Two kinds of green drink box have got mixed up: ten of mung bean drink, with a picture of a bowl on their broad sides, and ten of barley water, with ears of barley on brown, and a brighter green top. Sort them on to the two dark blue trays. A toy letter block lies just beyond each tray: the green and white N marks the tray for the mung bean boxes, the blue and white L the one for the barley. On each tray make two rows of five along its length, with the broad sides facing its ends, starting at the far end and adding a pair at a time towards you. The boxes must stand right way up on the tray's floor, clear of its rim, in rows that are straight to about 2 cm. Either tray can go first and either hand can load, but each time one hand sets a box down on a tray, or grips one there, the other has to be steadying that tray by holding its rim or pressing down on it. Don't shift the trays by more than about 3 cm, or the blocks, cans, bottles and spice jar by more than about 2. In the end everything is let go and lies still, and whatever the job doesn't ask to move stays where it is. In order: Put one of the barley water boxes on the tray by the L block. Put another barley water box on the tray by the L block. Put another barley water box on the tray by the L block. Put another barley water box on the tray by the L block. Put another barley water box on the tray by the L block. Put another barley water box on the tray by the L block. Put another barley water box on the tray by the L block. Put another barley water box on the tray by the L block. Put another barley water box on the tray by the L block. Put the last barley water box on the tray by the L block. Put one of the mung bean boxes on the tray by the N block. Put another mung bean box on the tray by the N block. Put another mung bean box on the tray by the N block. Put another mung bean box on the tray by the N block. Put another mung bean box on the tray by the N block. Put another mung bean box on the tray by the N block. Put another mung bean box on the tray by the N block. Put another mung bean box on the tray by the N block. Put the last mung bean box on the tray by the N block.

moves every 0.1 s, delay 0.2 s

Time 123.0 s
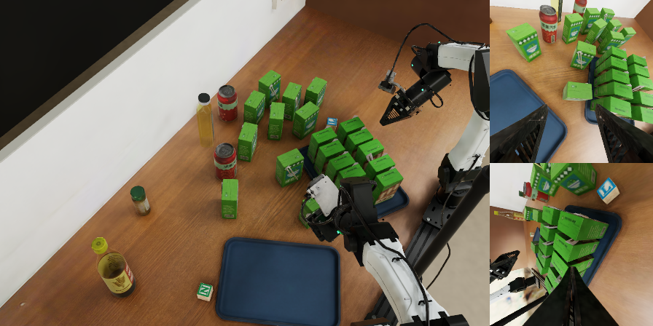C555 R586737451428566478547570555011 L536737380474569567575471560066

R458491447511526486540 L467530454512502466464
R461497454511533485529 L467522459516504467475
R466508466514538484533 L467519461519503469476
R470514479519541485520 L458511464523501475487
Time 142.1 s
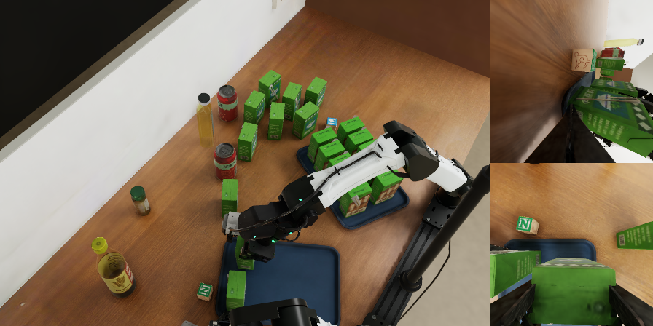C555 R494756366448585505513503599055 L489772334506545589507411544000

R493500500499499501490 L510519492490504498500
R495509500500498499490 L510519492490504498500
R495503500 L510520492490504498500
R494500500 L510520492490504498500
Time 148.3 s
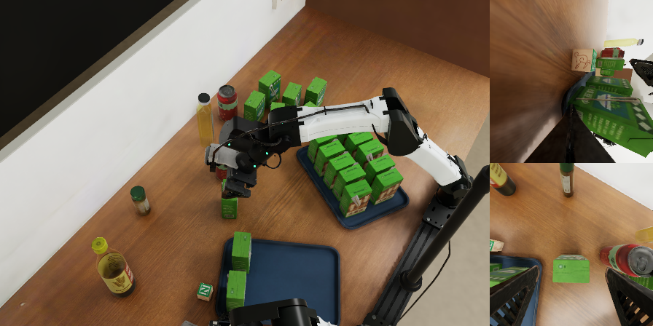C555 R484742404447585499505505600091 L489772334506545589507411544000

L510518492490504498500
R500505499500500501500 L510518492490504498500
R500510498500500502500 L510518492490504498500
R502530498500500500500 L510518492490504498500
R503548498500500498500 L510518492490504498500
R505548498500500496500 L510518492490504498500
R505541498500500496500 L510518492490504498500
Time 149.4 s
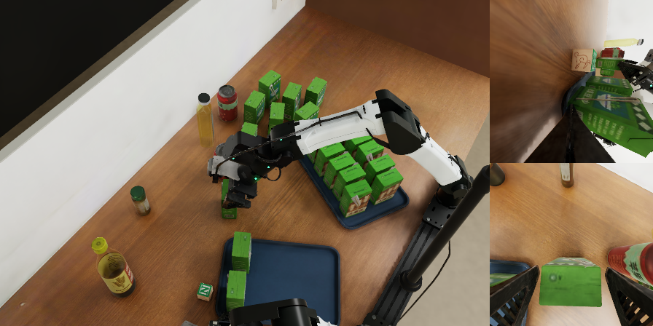C555 R483754404444583499505505600091 L489772334506545589507411544000

R502519498500500496500 L510518492490504498500
R502518498500500496500 L510518492490504498500
R502518498500500496500 L510518492490504498500
R502517498500499496500 L510519492490504498500
R501512498 L510519492490504498500
R500504498 L510519492490504498500
R498497499 L510519492490504498500
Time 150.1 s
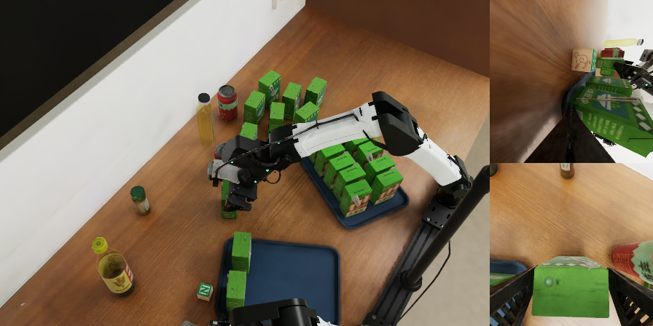C555 R485759404447585499505505600091 L489772334506545589507411544000

R497495499 L510519492490504498500
R497495500 L510519492490504498500
R497495500 L510519492490504498500
R497495500 L510519492490504498500
R498496500 L510519492490504498500
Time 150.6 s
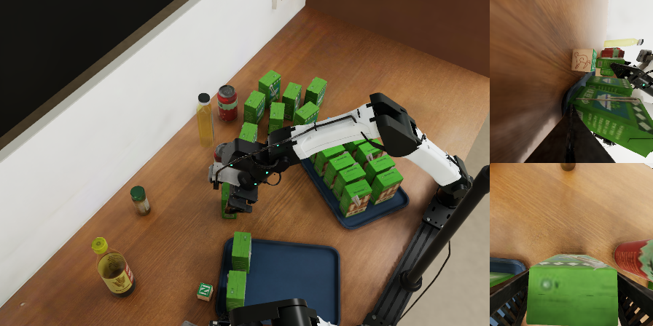C555 R485760403447585499505505600091 L489772334506545589507411544000

R499498500 L510519492490504498500
L510519492490504498500
L510519492490504498500
R500500500500501501460 L510519492490504498500
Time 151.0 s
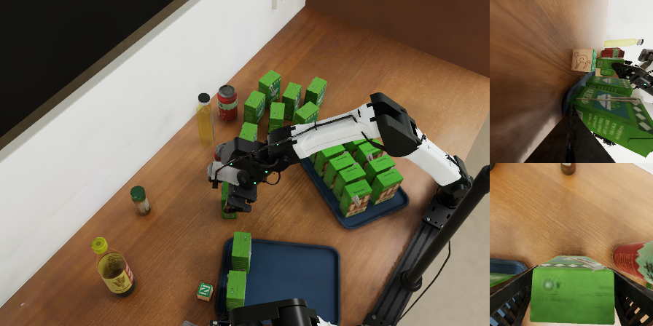C555 R484759403447585499505505600091 L489772334506545589507411544000

R500500500500501501460 L510519492490504498500
R498494500500500502463 L510519492490504498500
R497487500500500503477 L510519492490504498500
R496455499500500508479 L510519492490504498500
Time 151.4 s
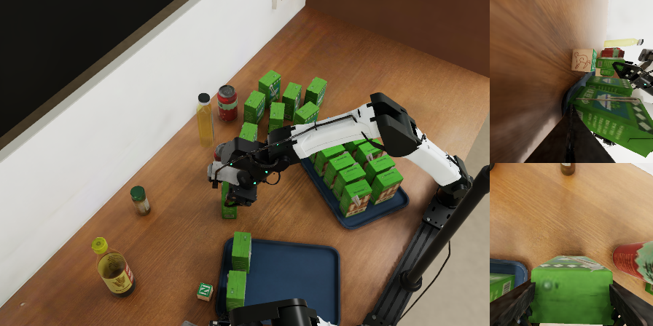C555 R484759404447585499505504600055 L489772334506545589507411544000

R496422497500500513480 L510519492490504498500
R512417489499501512480 L510519492490504498500
R524412481499501513490 L510519492490504498500
R540423471499502512490 L510519492490504498500
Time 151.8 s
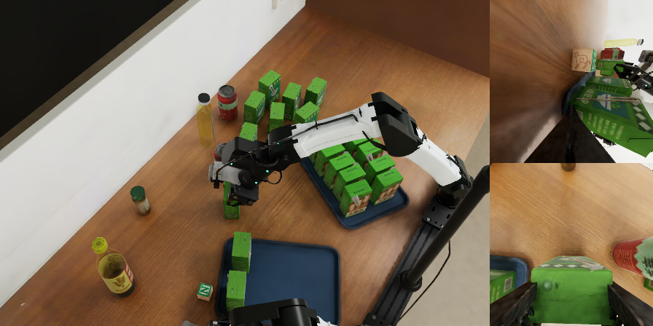C555 R486755403448586498504504600055 L489772334506545589507411544000

R552445465499504508490 L510519492490504498500
R552469457499505504490 L510519492490504498500
R547481453499507502490 L510519492490504498500
R531486446499508502490 L510519492490504498500
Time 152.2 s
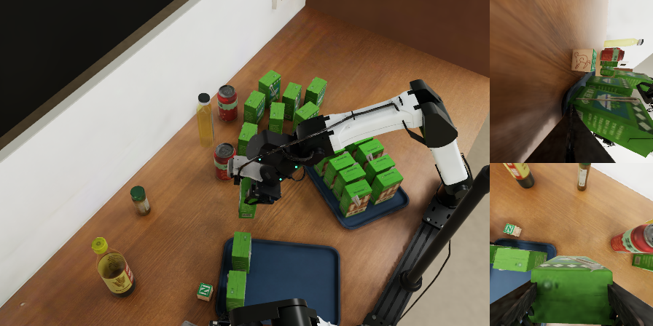C555 R501739389444582497501505600055 L489772334506545589507411544000

R519487441499510502490 L510519492490504498500
R505487440499511504490 L510519492490504498500
R491487439499511506490 L510519492490504498500
R479498443499511507490 L510519492490504498500
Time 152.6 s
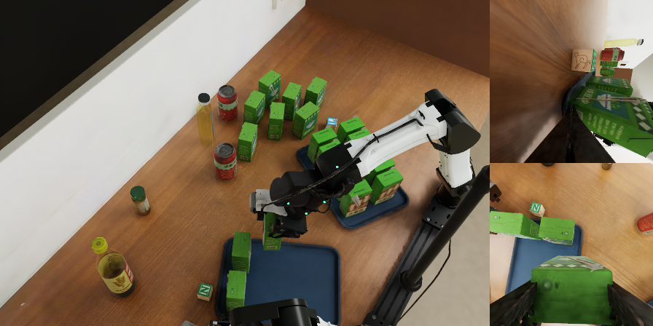C555 R512740366448585497502504600055 L489772334506545589507411544000

R476507449499511506490 L510519492490504498500
R475511463499510505490 L510519492490504498500
R476509474499509505490 L510519492490504498500
R478503488499508506490 L510519492490504498500
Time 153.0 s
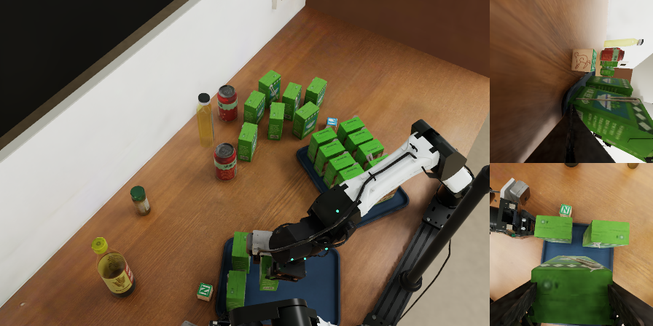C555 R507746344447585498505505600055 L489772334506545589507411544000

R480499495499507507490 L510519492490504498500
R485501502500506506490 L510519492490504498500
R488505506501505505490 L510519492490504498500
R490504506501504504490 L510519492490504498500
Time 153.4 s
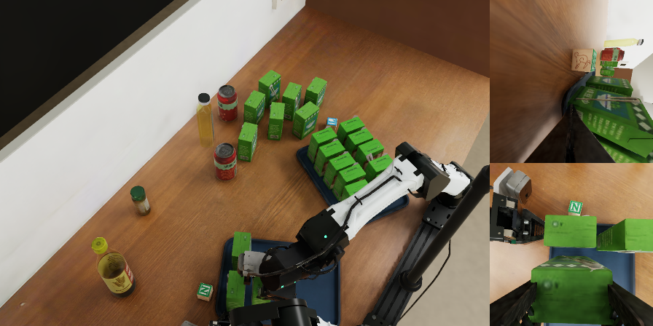C555 R503752340447585500509505599055 L489772334506545589507411544000

R491503507501504504490 L510519492490504498500
R494511507502504501490 L510519492490504498500
R497519508503503499490 L510519492490504498500
R498516509503503499490 L510519492490504498500
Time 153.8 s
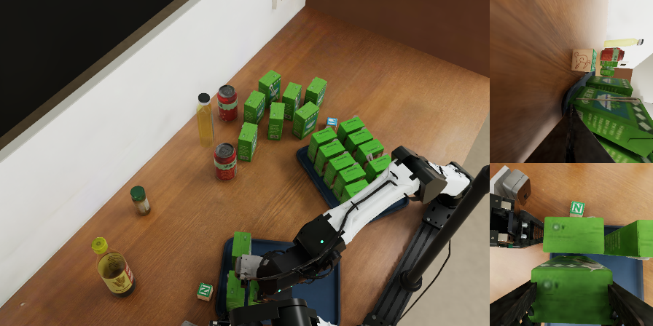C555 R502755339446584499509506599055 L489772334506545589507411544000

R497507508502503501490 L510519492490504498500
R497503508501503501490 L510519492490504498500
R497503508501503501490 L510519492490504498500
R497503508502503501490 L510519492490504498500
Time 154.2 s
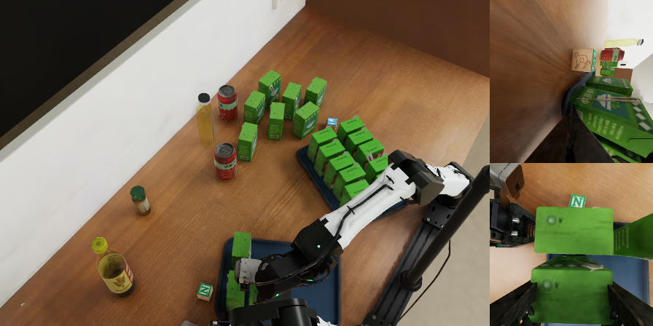C555 R502758339448585501509505599055 L489772334506545589507411544000

R497503508502503501490 L510519492490504498500
R497503508501503501490 L510519492490504498500
R498503507501503501490 L510520492490504498500
R500503506 L510520492490504498500
R501503505 L510520492490504498500
R502503504 L510520492490504498500
R500499501501500500536 L510520492490504498500
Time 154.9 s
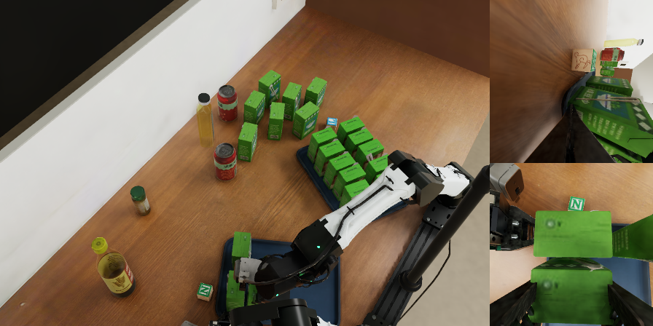C555 R501758340446584501510505599055 L489772334506545589507411544000

R498495499501500501536 L510520492490504498500
R498469497499500504524 L510520492490504498500
R498442494497500506500 L510520492490504498500
R499431494496500509500 L510520492490504498500
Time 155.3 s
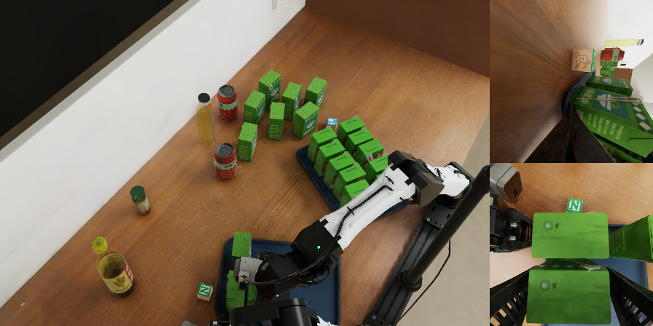C555 R501758341446584504512503599089 L489772334506545589507411544000

R499425493496500513500 L510520492490504498500
R505427500497500512500 L510520492490504498500
R509427505497500511500 L510520492490504498500
R514437524496501508500 L510520492490504498500
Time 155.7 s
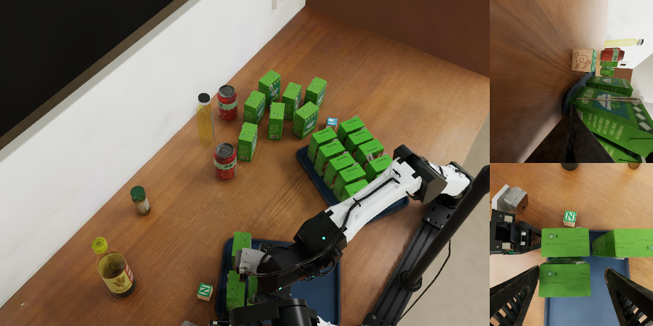C555 R501745342442581506513503599089 L489772334506545589507411544000

R521450542496502505500 L510520492490504498500
R523464558497504502500 L510520492490504498500
R522471571497507501500 L510520492490504498500
R522477574497508500500 L510520492490504498500
